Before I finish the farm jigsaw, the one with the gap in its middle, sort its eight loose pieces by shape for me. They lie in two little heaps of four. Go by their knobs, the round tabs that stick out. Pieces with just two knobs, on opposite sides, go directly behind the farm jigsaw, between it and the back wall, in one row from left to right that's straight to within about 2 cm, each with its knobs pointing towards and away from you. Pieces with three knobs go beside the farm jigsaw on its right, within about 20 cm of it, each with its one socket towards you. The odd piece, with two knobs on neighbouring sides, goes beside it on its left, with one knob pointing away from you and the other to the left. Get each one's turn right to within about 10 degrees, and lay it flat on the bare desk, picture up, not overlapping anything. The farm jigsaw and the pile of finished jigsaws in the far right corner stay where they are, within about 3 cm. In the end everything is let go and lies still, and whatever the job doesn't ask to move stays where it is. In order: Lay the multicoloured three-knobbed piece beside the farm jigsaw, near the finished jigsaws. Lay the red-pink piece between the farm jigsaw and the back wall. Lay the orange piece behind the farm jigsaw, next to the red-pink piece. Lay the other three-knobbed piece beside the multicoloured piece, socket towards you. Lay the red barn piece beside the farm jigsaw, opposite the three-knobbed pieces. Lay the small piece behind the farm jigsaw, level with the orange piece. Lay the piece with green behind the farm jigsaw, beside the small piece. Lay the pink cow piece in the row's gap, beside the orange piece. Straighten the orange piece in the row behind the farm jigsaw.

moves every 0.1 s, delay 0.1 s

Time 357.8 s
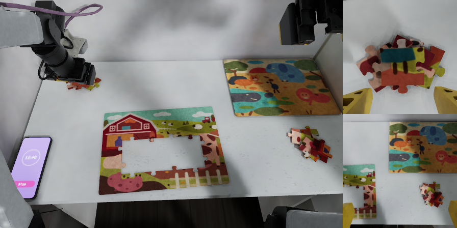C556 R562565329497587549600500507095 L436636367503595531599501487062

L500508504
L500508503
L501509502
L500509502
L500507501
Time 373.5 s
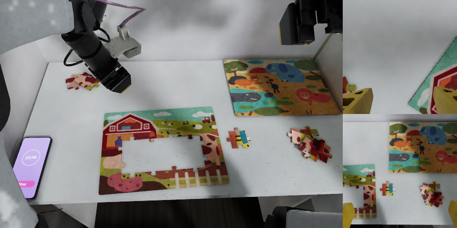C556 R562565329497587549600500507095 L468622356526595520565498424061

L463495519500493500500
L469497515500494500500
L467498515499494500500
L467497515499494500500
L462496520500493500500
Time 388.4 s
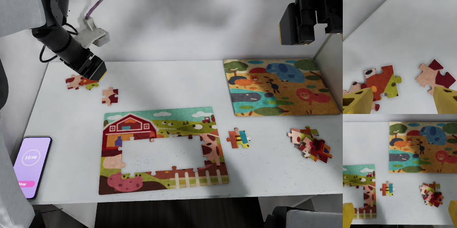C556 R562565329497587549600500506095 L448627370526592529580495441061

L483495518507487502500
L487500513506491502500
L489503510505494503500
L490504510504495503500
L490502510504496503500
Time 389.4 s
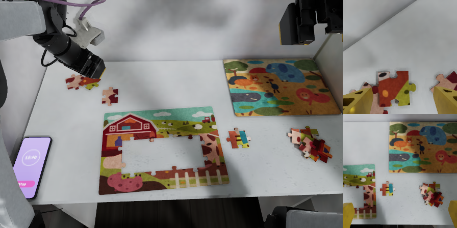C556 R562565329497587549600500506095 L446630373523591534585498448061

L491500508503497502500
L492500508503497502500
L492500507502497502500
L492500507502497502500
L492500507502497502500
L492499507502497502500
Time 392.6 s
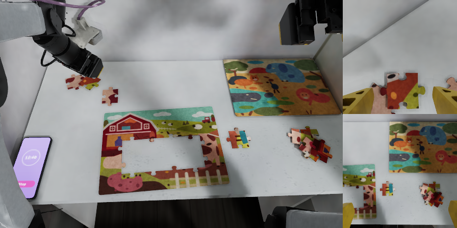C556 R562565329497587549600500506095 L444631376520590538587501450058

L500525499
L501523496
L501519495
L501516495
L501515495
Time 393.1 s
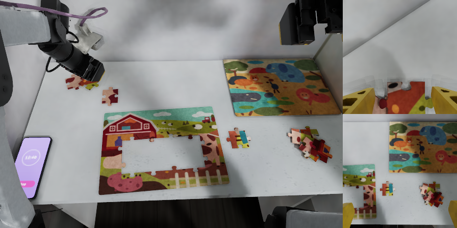C556 R562565329497587549600500506095 L443636377520590539587502451057

L501516494
L501517494
L501516493
L501514493
L501512492
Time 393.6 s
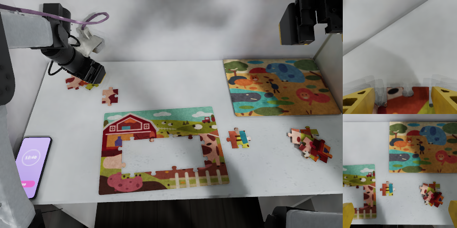C556 R562565329497587549600500506095 L443640377520590539587502451057

L501510493
L501509493
L501509492
L501509492
L501508492
L501508492497500499500
L501508492497500499500
L501508492497500499500
L501508492497500499500
L501508492
L501507492
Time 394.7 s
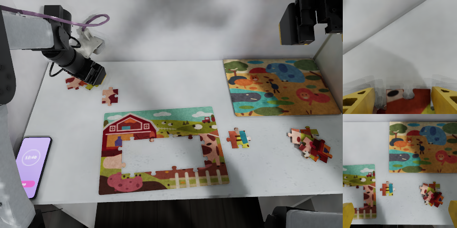C556 R562565329497587549600500506095 L443641378520590539587502451057

L501506493
L501505494
L501505494
L501505494
L501505494
L501505494
L501505494
L501505494
L501505494
L501504494
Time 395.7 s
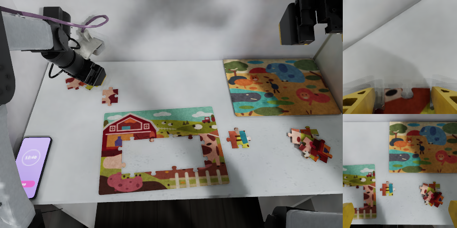C556 R562565329497587549600500506095 L443641377521589539587501451057

L500505494
L500505494497500502500
L500502494497500502495
L500500494497500502495
L499500495498500502491
L498500495498500502491
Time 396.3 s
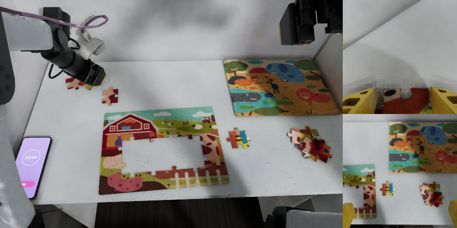C556 R562565329497587549600500506095 L444641377522589539587500451051

L498500495498500502491
L498500495498500502491
L499500495498500502491
L499500495498500502495
L499500495498500502495
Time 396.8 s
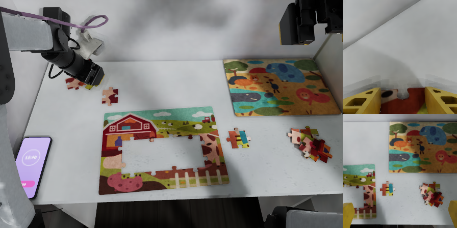C556 R562565329497587549600500506095 L444641377522589539587500451043

L499500495498500502495
L498500495498500502506
L498500495
L498500495
L498500495
L498500495
L499500496
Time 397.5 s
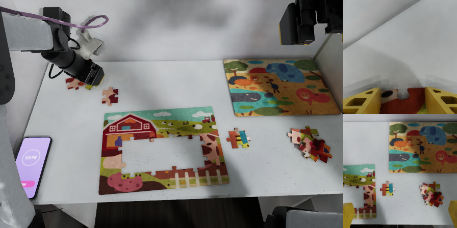C556 R562565329497587549600500506095 L444641377521589539587501451043

L499500497
L499500498
L499500498
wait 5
L501487499
L501475499
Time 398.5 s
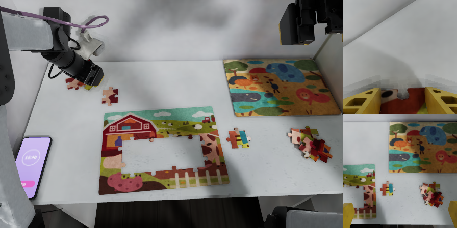C556 R562565329497587549600500506095 L443641376520590538587501452043

L504458499500504499500
L506442505503508498500
L517435510508516497500
L527435511510521496500
L539449504510526494500
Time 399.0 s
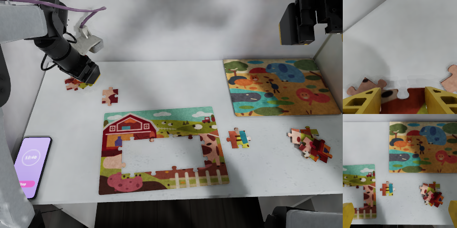C556 R562565329497587549600500506095 L443633371520594529584499445043

L549463500509528493500
L553473498508529493500
L553475499509528492500
L551475500510528492500
L550474501510528491500
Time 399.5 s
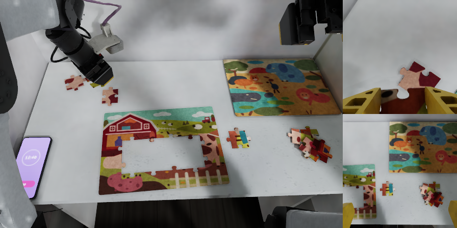C556 R562565329497587549600500506095 L458628365530594518561496421043

L551474501510528491500
L552475502510528491500
L551483503509528490500
L549493502508527490500
L540509504506526490500
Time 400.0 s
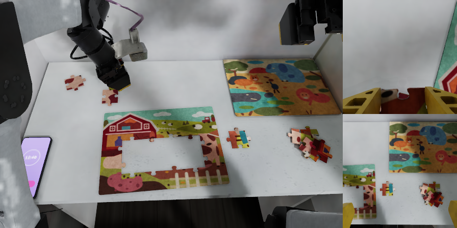C556 R562565329497587549600500506095 L476625358538592507528496404043

L531520506505525491500
L523518510505520491500
L518513513506514491500
L516506516507509491500
L515504518507506491500
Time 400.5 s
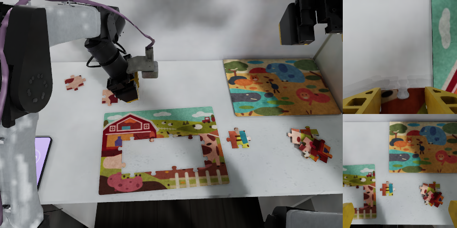C556 R562565329497587549600500506095 L480635355540592496506493400043

L514505518507504491500
L514506517506503491500
L514505516506502491500
L513506514505501491500
L513505513504500492500
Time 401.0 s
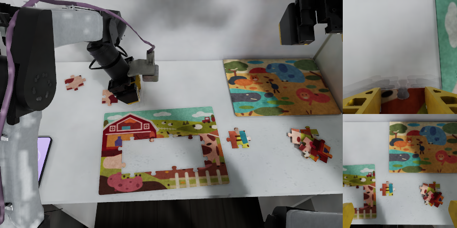C556 R562565329497587549600500506095 L481639356540591496502495400043

L513504513504500492500
L513503513504500492500
L512503513504500492500
L512503513504500492500
L512502512504500492500
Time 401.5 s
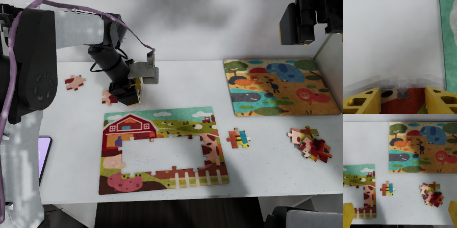C556 R562565329497587549600500506095 L481641356540591497502496400043

L513500512504500492500
L513499512504500492500
L512498512503500492500
L512498512503500492500
L512498512503500492500
L513498512504500492500
L513498512504500492500
L512498512504500492500
L512498512503500492500
L512498511503500492500
L512498511503500492500
L512498512504500492500
L512493512504500492500
L512488512504500492500
L511487512503500492500
L511486513504500492500
L512489513504500492500
L512492515505500492500
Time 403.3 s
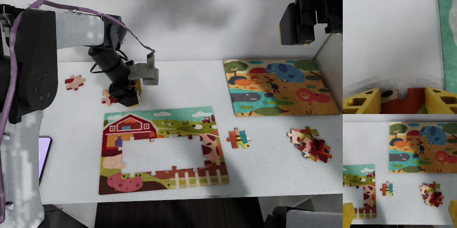C556 R562565329497587549600500506095 L481641356541591496501495400043

L512494515505500492500
L512496515505500492500
L512497515505500492500
L512498515505500492500
L512498514504500492500
L512498514504500492500
L511498513504500492500
L512497514504500492500
L512497514504500492500
L511497513504500492500
L512497513504500492500
L512498513504500492500
L512497513504500492500
L511497513504500492500
L511497513504500492500
L512498513504500492500
L512497513504500492500
L511492513504500492500
L511487513504500492500
L511486513504500492500
L511486513504500492500
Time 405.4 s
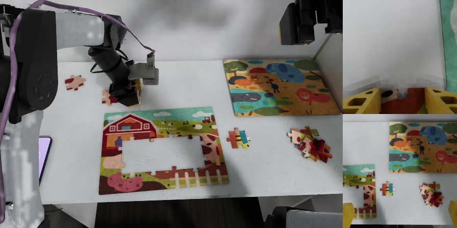C556 R562565329497587549600500506095 L481641356541591496501495400043

L511489514504500492500
L511492515505500492500
L511494515505500492500
L511496515505500492500
L511497515505500492500
L511498515505500492500
L511498515504500492500
L511498514504500492500
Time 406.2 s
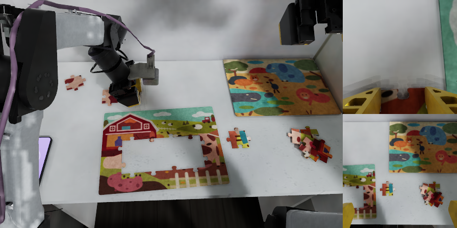C556 R562565329497587549600500506095 L481641356541591496501496400043

L511497514504500492500
L511497514504499492500
L511497514504499492500
L511497514504499492500
L511497513504499492500
L511497513504499492500
L510498512503500493500
L508498510502500494500
L508498509502499494500
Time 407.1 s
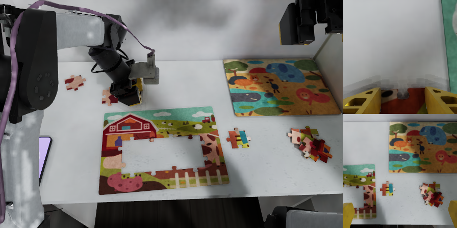C556 R562565329497587549600500506095 L482641357542590497501497400043

L508497510502499495500
L508497510502499495500
L508497510502499495500
L508497510503500495500
L508497510503500495500
L508497510503499495500
L508497510502499495500
L508497509502499495500
L507497509502500495500
L508497510502500495514
L508497510502499495513
L507497510502499495508
L507497510503499495500
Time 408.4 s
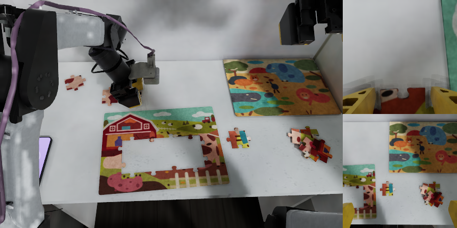C556 R562565329497587549600500506095 L482641357543590497501497400056

L507497510503499495500
L507498510503499495500
L507485509502500495500
L507472509502500495500
L505459510503495495500
L504449511503491495500
L499449510504483495500
L496447513505477496500
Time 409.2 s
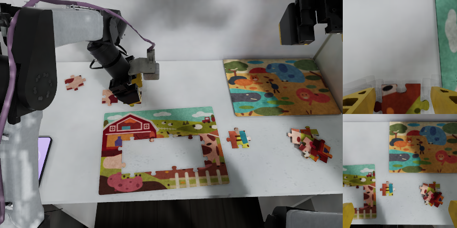C556 R562565329497587549600500506095 L482635356543590497506494400056

L490454515506473496500
L486464515505471497500
L482475515504470498500
L480479517505470498500
L479479519507470498500
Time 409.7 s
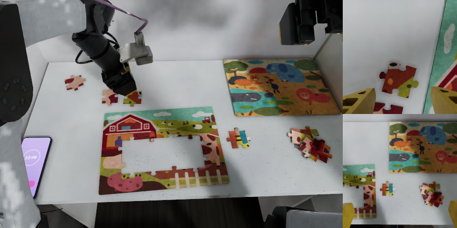C556 R562565329497587549600500506095 L475627356540591509537493407056

L478478521508470498500
L478478523509470498500
L478478524509470498500
L478479523509470498500
L477479523509470498500
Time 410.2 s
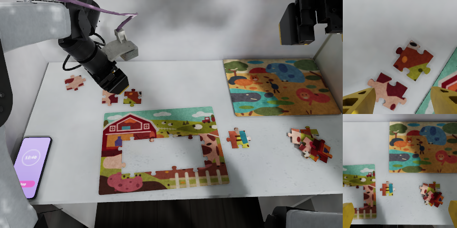C556 R562565329497587549600500506095 L467626358533592520564494423056

L477479522510470498500
L476478523510470499500
L476478523510470499500
L475477523510470499500
L475478522510470499500
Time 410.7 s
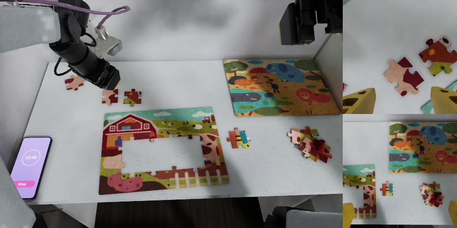C556 R562565329497587549600500506095 L458627360521593530586497449056

L474478521510470499500
L474478521510470499500
L473478521510470499500
L473478521510470499500
L473477521510470500500
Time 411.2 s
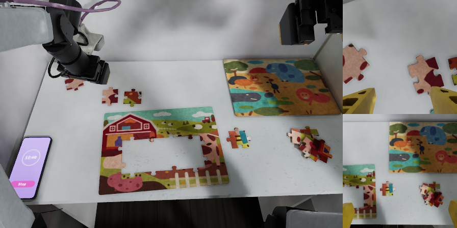C556 R562565329497587549600500506095 L449627361508594534598499480056

L473477521510469500500
L473477522511469500500
L472479523510469500500
L471482522510469500500
L472490521509472500500
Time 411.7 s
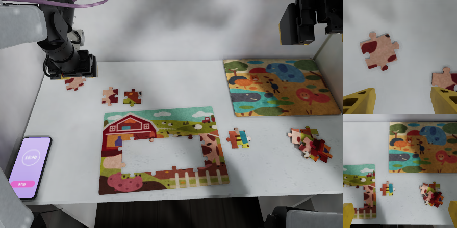C556 R562565329497587549600500506095 L440625363494593536599502514056

L474499518507475500500
L479501517506481500500
L485501518507487501500
L491497520509492501500
L493497521509495501500
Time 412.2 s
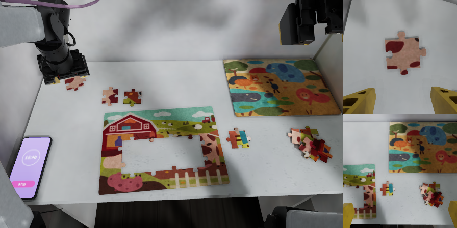C556 R562565329497587549600500506095 L432628364484593533593503536056

L494499520509496500500
L494502517507497500500
L495503515507497500500
L495504515507497500500
L496503515507497500500
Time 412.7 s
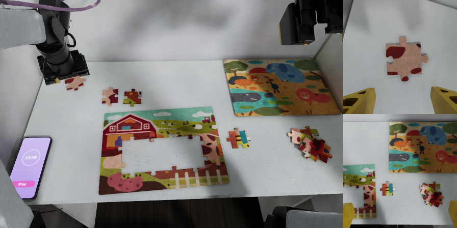C556 R562565329497587549600500506095 L432630365484593534593503537056

L496500515507497500500
L496497515507497500500
L496495515507497500500
L496495515506497500500
L496495514506498500500
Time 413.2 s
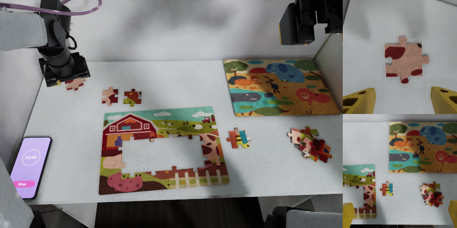C556 R562565329497587549600500506095 L432632365484592534593502538056

L496495514506498500500
L496495514506498500500
L496495514506498500500
L497495515506498500500
L497495513506498500500
L498494511505498500500
L499493510505498500500
L499494509504499500500
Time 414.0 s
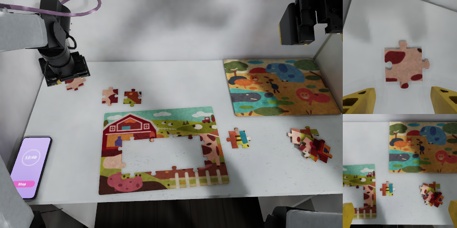C556 R562565329497587549600500506095 L431632366483592536592501539056

L499494508504499500500
L499494508504499501500
L499494508504499500500
L499494507503499500500
L499494507503499500500
L499495507503499500500
L499494507503499500500
L499494507503499500500
L499494507503499500500
L499495507503499500500
L499495507503499500500
L499495507503499500500
L499495507503499500500
L498501507503499500506
L498509507503500500506
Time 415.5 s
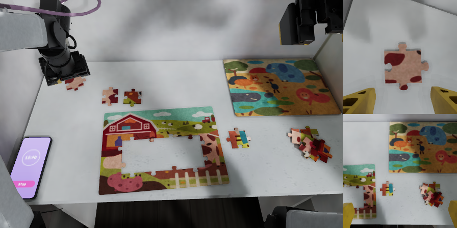C556 R562565329497587549600500506095 L431632367483591537592501539057

L498515505
L499519502
L500518499
L500516498
L500513498
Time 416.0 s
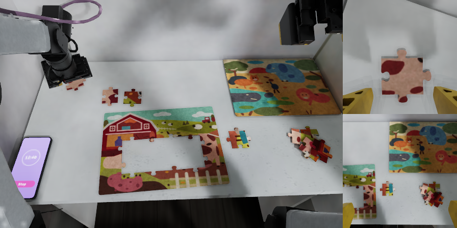C556 R562565329497587549600500506095 L431636369483590539592500540061

L500512498
L500513497
L500514497
L501513496
L501512496
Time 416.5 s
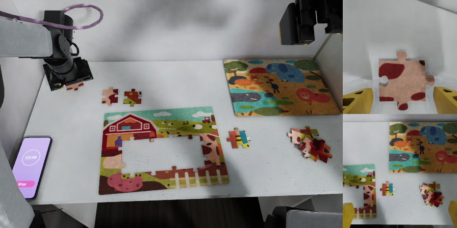C556 R562565329497587549600500506095 L430639370483590540592500540061

L501509496
L501508496
L501507496
L501507495
L501507495
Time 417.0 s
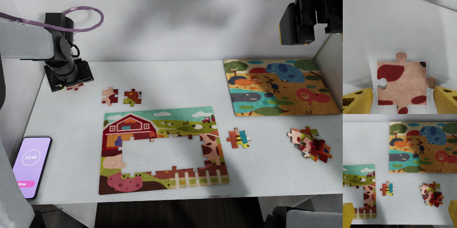C556 R562565329497587549600500506095 L430640370483590541592499540061

L501507495
L501507495
L501507495
L501506495
L501506495
L501505495
L501505496
L501505496
L501504496
L501504496
L501504496
L501504497
L501504497
L501503497
L501503497
L501503497
L501503498
L501502498
L501502498
L501502498
L501502498
L501502498
L501502498
L501502498
L501501498499501500495
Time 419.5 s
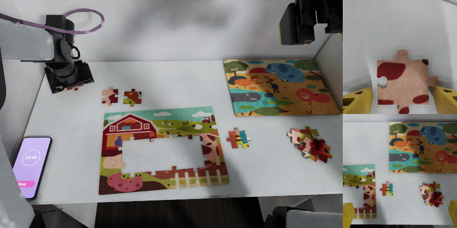C556 R562565329497587549600500506095 L430641369483590540592500540061

L501500498499501500495
L501500498499501500491
L501500497499501500491
L501500497499501500491
L501500497499501500491
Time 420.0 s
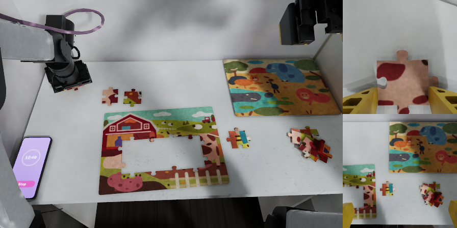C556 R562565329497587549600500506095 L430641369483590540592500539049

L501500497498500500492
L501500497498500500495
L501500497498500500495
L501500497498500500506
L501500497
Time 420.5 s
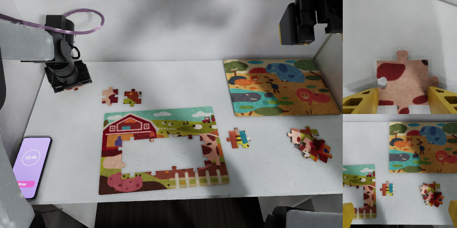C556 R562565329497587549600500506095 L430641369483590540592500539049

L501500497
L501500497
L501500497
L500500497
L500500498
hold
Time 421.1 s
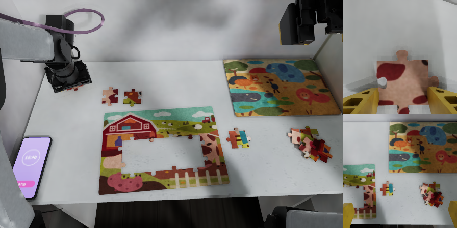C556 R562565329497587549600500506095 L430641369483590540592500539049

hold
hold
L500488499
L500475499
L501458499501496500500
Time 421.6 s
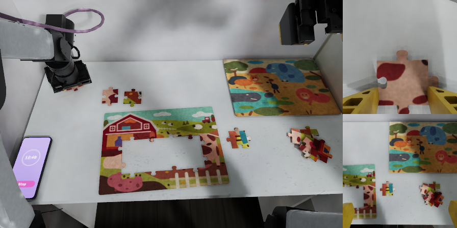C556 R562565329497587549600500506095 L430641368483592537592501539049

L501442501503491500500
L507435500506484501500
L514436497508478502500
L521460487507474502500
L523483480505471501500
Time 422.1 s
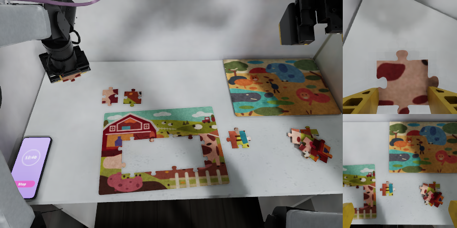C556 R562565329497587549600500506095 L435626365477592532585503553049

L515506483505470501500
L506517488506470501500
L499517494506475502500
L495519500506481502500
L495520503505487502500
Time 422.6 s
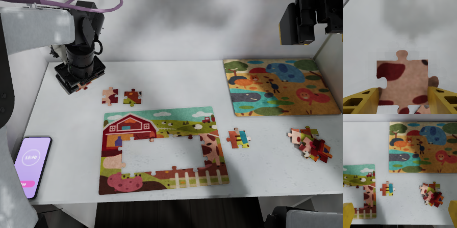C556 R562565329497587549600500506095 L440630359469592525568504573049

L496518505505491502500
L497514508506493501500
L498511509506495501500
L498509509506497501500
L498509508506498501500
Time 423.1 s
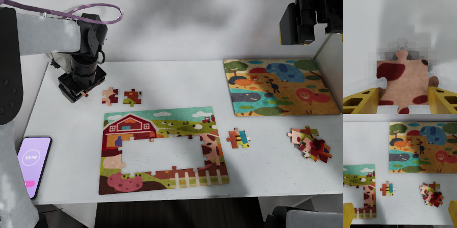C556 R562565329497587549600500506095 L439637358466591522561504579049

L498508507505498502500
L498507507505498502500
L499506508505499502500
L499505508505499501500
L499504507505499501500
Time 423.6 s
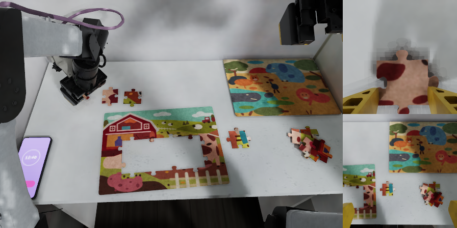C556 R562565329497587549600500506095 L439640358465591522560504580049

L499503507504499501500
L499502506504499501500
L499502506504499501500
L499501507504499501500
L499501506504499501500
L499501506504499501500
L499501506504499501500
L499501506504499501500
L499501506504499501500
L499501506504499501500
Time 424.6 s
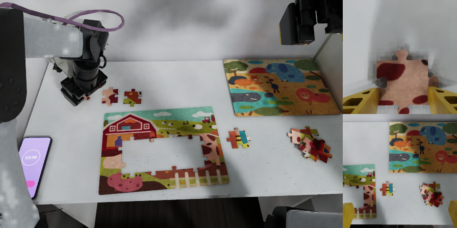C556 R562565329497587549600500506095 L439640358466591523560503580049

L499500505503499501500
L499500504
L500500502
hold
hold
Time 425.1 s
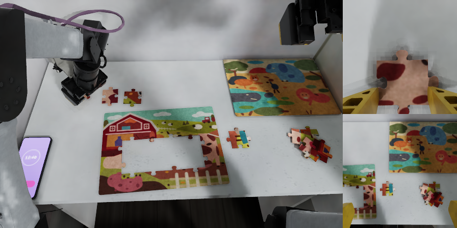C556 R562565329497587549600500506095 L439641360465590525560501580049

hold
R509498511503504500468 L500499501501500501514
R518496522505508499468 L500500501501500501513
R526495533508512498483 L500491501500500500508
R531492541510515498500 L500482500
R533489543512516497500 L500473500
